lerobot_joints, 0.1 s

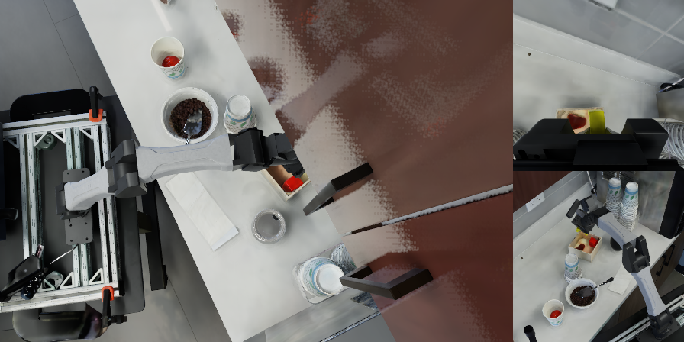R joints 2 137 133 -44 -6 -30, 597 19 131, 66 14 -74, 47 -84 26, 30. Camera 444 -199 1246, 3 19 -98, 99 -12 1
{"j1.pos": 2.2, "j2.pos": 136.8, "j3.pos": 132.5, "j4.pos": -43.7, "j5.pos": -6.4, "j6.pos": -30.0, "grip.pos": 40}

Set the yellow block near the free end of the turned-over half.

{"j1.pos": 1.6, "j2.pos": 125.0, "j3.pos": 122.8, "j4.pos": -51.3, "j5.pos": -6.7, "j6.pos": -30.5, "grip.pos": 33}
